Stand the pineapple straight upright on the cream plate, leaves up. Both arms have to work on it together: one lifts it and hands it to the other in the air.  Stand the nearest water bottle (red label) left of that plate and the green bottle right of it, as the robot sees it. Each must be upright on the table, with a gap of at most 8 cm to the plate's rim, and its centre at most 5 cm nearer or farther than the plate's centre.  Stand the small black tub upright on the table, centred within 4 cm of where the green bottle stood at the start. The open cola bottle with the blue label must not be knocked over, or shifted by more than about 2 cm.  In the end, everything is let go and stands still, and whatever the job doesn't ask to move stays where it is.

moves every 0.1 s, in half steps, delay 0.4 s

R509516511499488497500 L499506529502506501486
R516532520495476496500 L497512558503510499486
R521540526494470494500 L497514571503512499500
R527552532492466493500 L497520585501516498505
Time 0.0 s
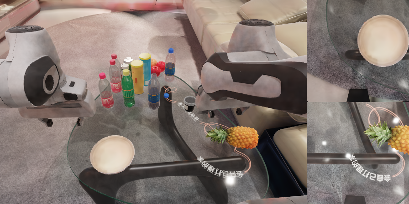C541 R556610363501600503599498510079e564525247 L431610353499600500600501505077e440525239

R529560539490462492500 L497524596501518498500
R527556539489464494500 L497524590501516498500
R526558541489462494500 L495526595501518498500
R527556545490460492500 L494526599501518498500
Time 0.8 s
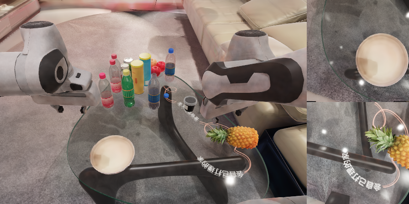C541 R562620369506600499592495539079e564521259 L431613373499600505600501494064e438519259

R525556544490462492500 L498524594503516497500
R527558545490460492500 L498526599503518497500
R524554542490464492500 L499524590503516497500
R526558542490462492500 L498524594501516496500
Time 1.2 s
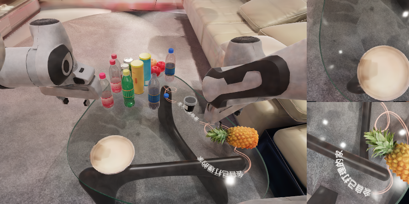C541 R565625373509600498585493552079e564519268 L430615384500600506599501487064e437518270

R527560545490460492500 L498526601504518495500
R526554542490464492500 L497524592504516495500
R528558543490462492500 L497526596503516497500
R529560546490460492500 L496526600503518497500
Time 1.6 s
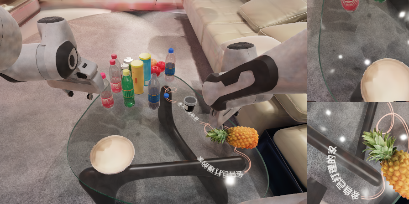C541 R568631377513599496574493567079e564518278 L430617396501600508598501480064e436519282

R528556543490464492500 L498524592503516497500
R530560544490462492500 L499524597503518497500
R531562546490460492500 L498526601503518497500
R530558542492464493500 L497524592503516497500
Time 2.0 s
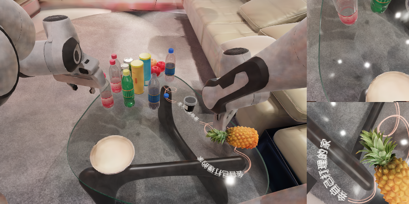C541 R572639382517598495559494580079e564519288 L429620410503599510596500471064e436522295

R532560542490462492500 L497526598503516497500
R532560542491462490500 L495526595503516497500
R533556541492464491500 L497524592503516497500
R527546532494474494500 L497520566501512496500
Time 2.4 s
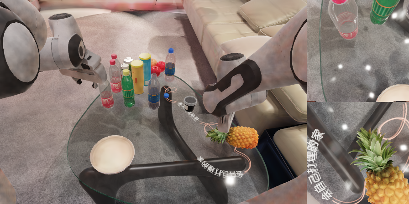C541 R575645386521598495544495590079e563520298 L429622422504599512593501464064e435526306

R524540529495478496500 L497518558499510496500
R523536527495480496500 L499514548499510496500
R521534524495480496500 L498512544499510496500
R522532522495482496500 L500512538497508495500
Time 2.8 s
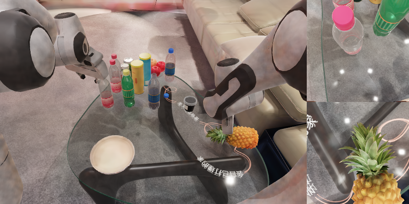C541 R577650390525597495530497595079e563522305 L429624432505599514591502459064e435530314

R521530520497484497500 L502512532497508495500
R519528519497486497500 L501510528497506495500
R518526516497488497500 L502510526497506495500
R518526516497488497500 L502508524496506494500
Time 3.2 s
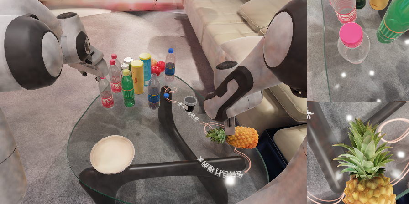C541 R579654393526596495521499598079e563524310 L428626440505599516589503455064e435534320

R518526516497488497500 L502510524496508494500
R516522516499490497500 L502508518496506494500
R515520513499492497500 L502508511497504495500
R513518511499494497500 L502506507497504495500
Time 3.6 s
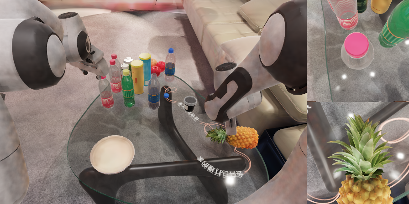C541 R580656394527596496517500599079e563525313 L428627443506598517588503454064e434536323

R512516508499494497500 L503506503495504496500
R512514508 L503504503495504496500
R512514508 L504506501495504496500
R510514508 L501506503
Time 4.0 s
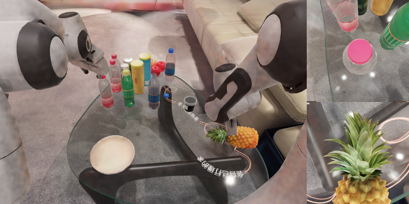C541 R581657395528596496514500599079e563526314 L428627445506598517588502452064e434538325

R506510506 L500504500
R503506503
hold
hold
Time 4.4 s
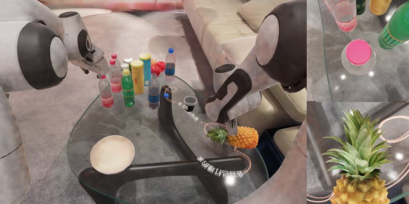C541 R582658395529596496512500599079e563526315 L428627446508599515587501451064e434538325

hold
hold
hold
hold
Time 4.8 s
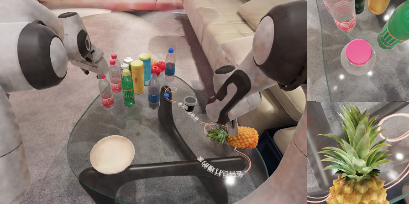C541 R582659396529596496512501599079e563527317 L428628446508599514587500451064e433539326

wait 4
R496522499 L510514514
R492546499 L518526529
R490566499 L524536542
R490580499 L527544551
R490582499 L526542553
R493576502 L523540552
R494562506 L520532547
R494552511 L516526541502494501500
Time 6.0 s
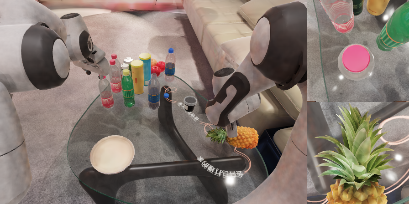C541 R581664396529596497510500600079e563529321 L430631448509599514586499449064e434541329

R494540513 L512518534502494501500
R494534511 L510514527
R494526511 L508508520
R497518509 L508506515
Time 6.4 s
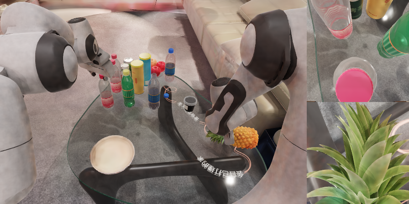C541 R580672394528596496510501600079e563532326 L433636453509599514586499449064e434546333

R497514508 L506504513
R497512508 L505504510
R497512508 L505504510
R496512507 L506504508
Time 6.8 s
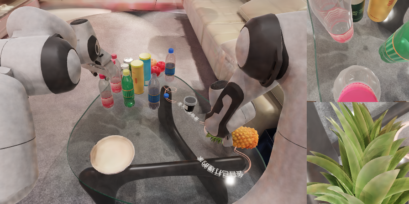C541 R580675395528596496510501600079e563534329 L434637456510598514586499449064e434548335

R496512505503504499492 L504504508499496502492
R497510503501502498492 L503502505499498502492
R499506502500500500484 L499502502501500503484
R501502503500500500484 L496500501501500503484
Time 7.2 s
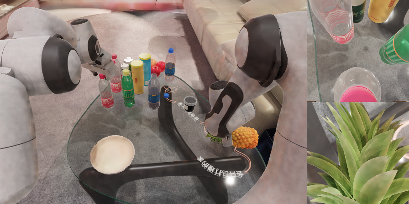C541 R580676395528596496510501599079e562535330 L434637456510598515587499450064e434549336

R502498501500500500484 L494500498501500504484
R502498501500500500484 L494498498501500503484
R501498498500500500492 L494498498499500502484
R501498498500500500484 L496498499499500502484
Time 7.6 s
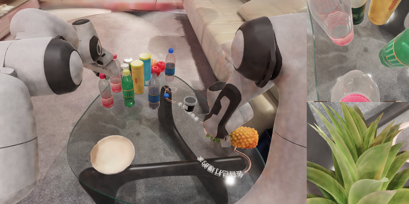C541 R580677396529596496511500599051e562536331 L435638457510598515587499451031e435550336

R501498498500500500492 L496498499499500502492
R501498498500500500492 L496498499499500502492
R501468498500500500492 L497476495500500500492
R501438498 L499454491
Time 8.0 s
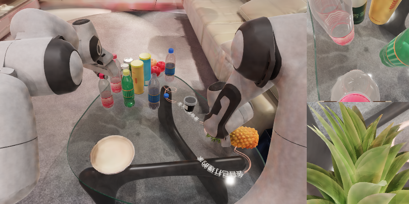C541 R580677396529596496512500599049e562536331 L435638457509598515587499451030e435550336

R501408498 L500432487
R500386494 L501410484
R498404487 L503416484
R494432479494498504490 L504432487
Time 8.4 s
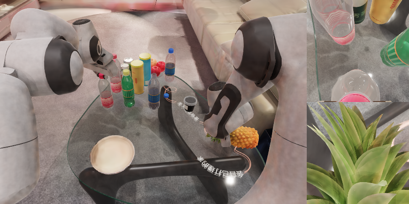C541 R580677396529596497512500599049e562535330 L435638457508599515587500451030e435549336

R494462475494498504490 L504452489
R494482473492498504490 L506468489
R496488475492498504490 L506476489
R497488478492498504490 L505476491
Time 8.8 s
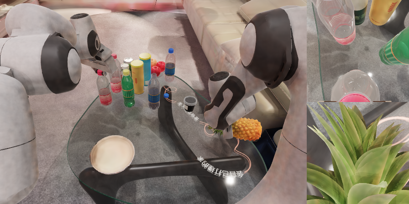C541 R581665399531595499512497599049e562531324 L434631456508599514587500451030e435547335

R497486484494500504490 L505476491
R498486489 L505480491
R499490496 L505486491
R499496497 L504496493
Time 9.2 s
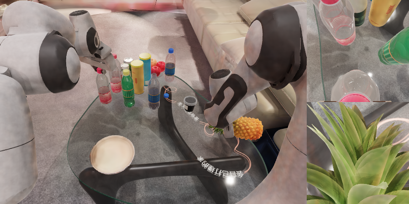C541 R580664398530595498512499599048e562529321 L434629456508599514587500451030e435546334

L504502495
L503506497
R499504502 L502506501
R501504503
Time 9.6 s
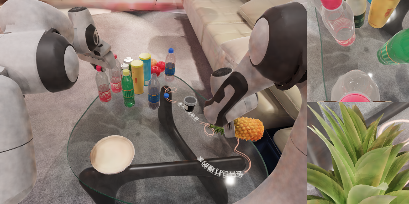C541 R580661396529596496512501599048e563528319 L434626455508599515587500451030e435545332

R501504503 L501500504
R501504503 L499498504
R501504503 L499498504
R501504503 L499498504
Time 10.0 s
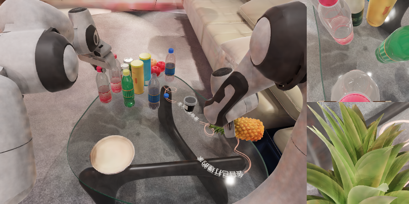C541 R580662396529596496512501599048e563528319 L435627454508599514587499451030e435544332

R501504504 L499498504
R501504503 L499498504
R501504504 L499500504
R501504504 L499500504
R501502504
R501502504
R501502504
R501500504
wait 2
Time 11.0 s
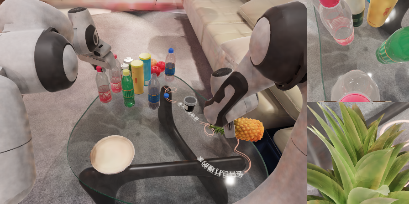C541 R580662395529596496512501599048e563528319 L435626455509599515587500451030e435544332

hold
hold
hold
R470494494501498511490 L495502477500508500490
R440488490501498522490 L489502452500516500490
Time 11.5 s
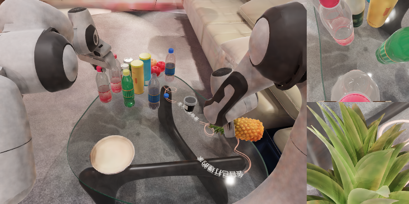C541 R580662396529596496512501599048e563528319 L435626455509599515587499451030e435544332

R416480486502496530490 L484502429500524500490
R403472480504494533490 L479498411499528502490
R403464474505492535490 L477492399499528502490
R407460469505492535490 L479490394500528500490
R410460468505492535490 L481490392500528500490
R412460466507492534490 L481490392502530501490
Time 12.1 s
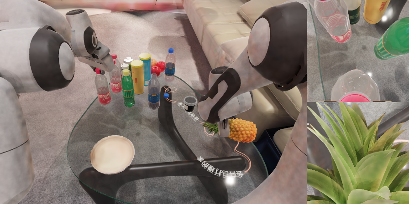C541 R569662396517598495512503599048e562527318 L433628450510599514583500445030e434541328

R414462467506492534490 L483492395502530501490
R414462467506492532490 L483492395502530501490
R414464467506492532490 L483492395502530501490
R416464468504494531490 L482492397502528501490
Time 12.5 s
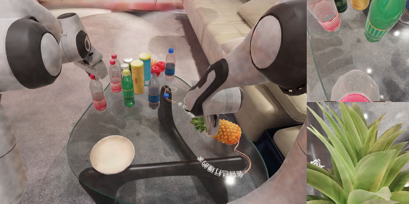C541 R554658394497600495510505599048e560525314 L430627438511599512576499435030e432534320

R417464466504494533490 L481492399502528501490
R417464466504492533490 L481490399502528501490
R417462466504492533490 L481490401502530501490
R414462467502492532490 L481490401502530501490
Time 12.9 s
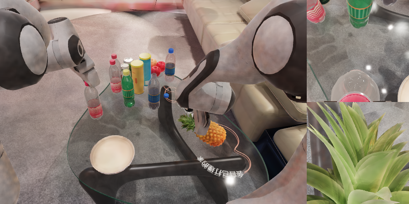C541 R539655392479598497507504600048e558524311 L427628425513599510566499425030e432529312

R412462466502492532490 L481490401502530501490
R411462470504492533490 L482488403504528499490
R408462473503492535490 L482488403504528499490
R407464475503492535490 L480488403504528499490
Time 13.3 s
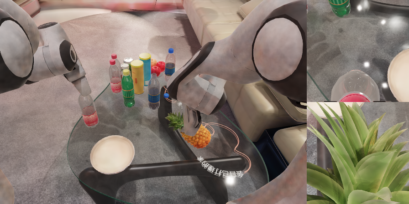C541 R527652390464593498505504600048e557523308 L424628414514599508557499418030e432525304

R409464476503494535490 L479488404504528501490
R408464478504494533490 L479490406504528501490
R408466478504494533490 L478490408502530501490
R408468478504494533490 L480492409503530499490
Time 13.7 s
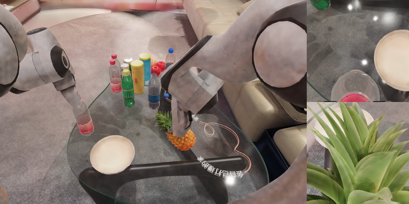C541 R512648386447585497503505600048e555523306 L421628401516599506546499411030e433522295

R408470478503494535490 L484500423503524499490
R408474480503492535490 L488508435503518499490
R409478482503492535490 L491516444503512499490
R406480483504494533490 L494524462503508499490
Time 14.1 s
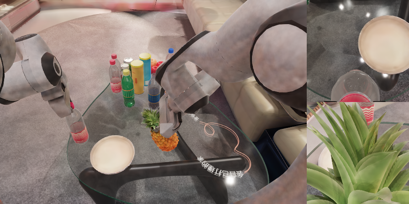C541 R498643384433574497500505600048e554523306 L418628390516599505533499406030e434520287

R406482483503494535490 L496530475503506499490
R411484483502494532490 L497530484
R435492487502494524490 L496522492
R446494490502496520490 L496516499
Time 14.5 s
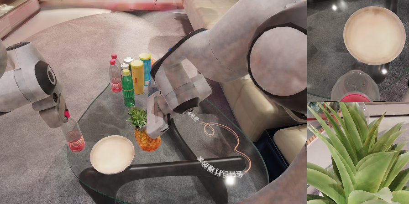C541 R484638381420560496498503600048e552523306 L417631381516599503526499403030e435519281

R452496492502496518490 L495510503
R454494491503496516490 L496506505
R459496490502496513490 L496506505
R465498490502496511490 L496504505
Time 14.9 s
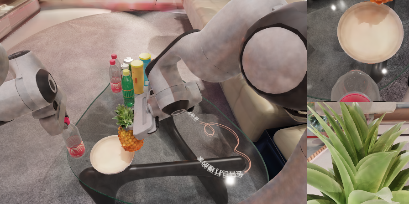C541 R471635379411546495496502600048e550524310 L417636377516599503525499403030e435519281

R472500490501496509490 L496504505
R476500490501496509490 L496504505
R476500490501496509490 L496504505
R476500490501496509490 L497504503
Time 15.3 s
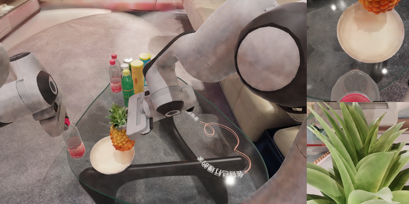C541 R465633379408540495495501600048e550525312 L417637377516599503525499403030e435519282

R478502490502496507490 L497504503
R482502492 L497502503
R488504492 L496502505
R492504491 L496502505
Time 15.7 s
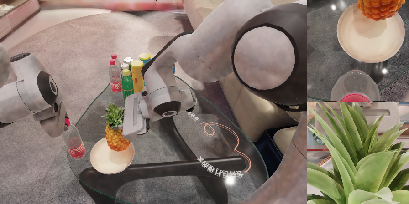C541 R462632378407536494494501600048e549526313 L417637377516599503525499403030e435519282

R494504492 L498500506
R496504492 L499500504
R496504492 L501500504
R496504492 L501498504
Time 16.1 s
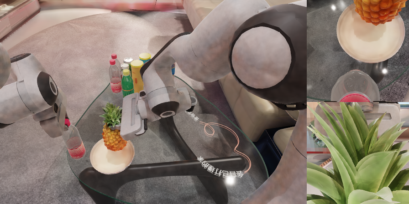C541 R460632378406534494494501600048e549527314 L416638377516599504525500403030e435519283

R498504493 L501498504
R499502496
hold
hold
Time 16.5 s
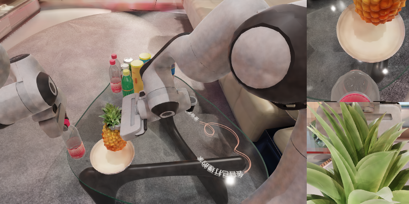C541 R460632378406533494493500600048e549527314 L416638377517599504524500403030e435519283

hold
hold
hold
hold
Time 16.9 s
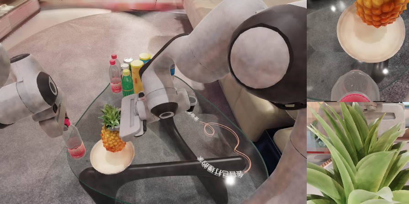C541 R459633377406533493493500600048e548527315 L416638378517599504524500403030e435519283

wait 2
L501500498500500500540
L501500498500500500540
L501500496500500500538
L503506492498500499517
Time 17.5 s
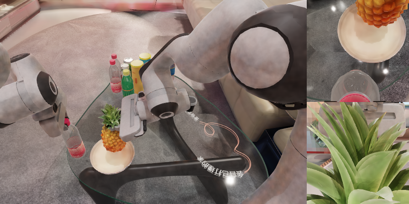C541 R459633377406533493493500600048e548527315 L416638378517599504524500403030e434519283

L504508489
L502508488
L502508488
L503506491
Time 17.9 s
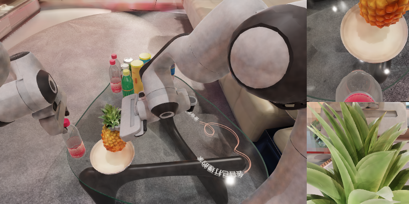C541 R459633377406533493493500600048e549527315 L416637379517598505524501403076e434519283

L496474492
L490440492
L496408494
L501386496501502504500
L533382496501506511500
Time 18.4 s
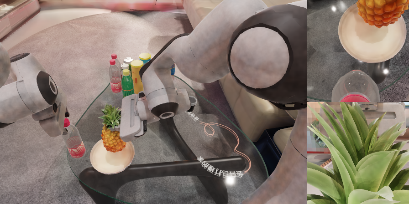C541 R459633377406533493493500600048e548527315 L416637378517598504524500403076e435519282

L563388494499510516500
L592400495497512520500
L609408496497512522500
L613412498497512522500
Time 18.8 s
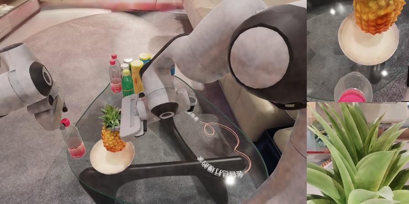C541 R459633377406533493493500600048e548527315 L418625378518598504522500402076e437518275

L609414496497512522500
L606414498499512523500
L604414499499512523500
L569436502500508519500
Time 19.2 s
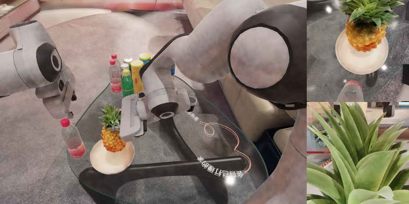C541 R459633377406533493493500600048e548527315 L431613377513599502515500401076e440519266

L534460505499502515500
L504480506499498510500
L489492507499496508500
L489494507499496508500
